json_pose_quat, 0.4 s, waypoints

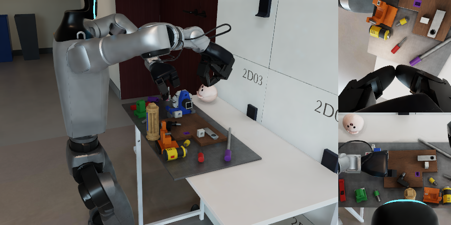R 333 -164 222, -23 -6 -97, 94 26 -24, 0, tips -13 83 122, -12 91 121, -50 44 58. L 292 77 105, 18 -15 -97, -24 -96 11, 13, tips 7 74 121, 9 94 127, 46 41 54. Camera -90 -920 514, 34 85 -40, 93 -37 1
{"right": {"position": [0.333, -0.164, 0.222], "rotation": [0.071, -0.600, -0.791, 0.095], "gripper": 0.000, "thumb": [-0.013, 0.083, 0.122], "index": [-0.012, 0.091, 0.121], "middle": [-0.050, 0.044, 0.058]}, "left": {"position": [0.292, 0.077, 0.105], "rotation": [0.066, 0.986, -0.118, 0.099], "gripper": 0.013, "thumb": [0.007, 0.074, 0.121], "index": [0.009, 0.094, 0.127], "middle": [0.046, 0.041, 0.054]}}

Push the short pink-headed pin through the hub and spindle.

{"right": {"position": [0.332, -0.164, 0.222], "thumb": [-0.013, 0.084, 0.122]}, "left": {"position": [0.313, 0.092, 0.175], "rotation": [0.167, 0.980, 0.102, -0.034], "gripper": 0.000}}
